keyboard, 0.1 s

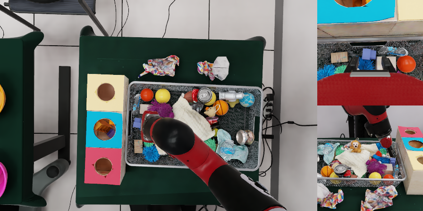R -52 914 -80, -41 91 3, 7 0 100, 45. Camera 1031, 1 100 -1, 100 -1 0

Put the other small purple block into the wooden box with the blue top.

> f2 s1
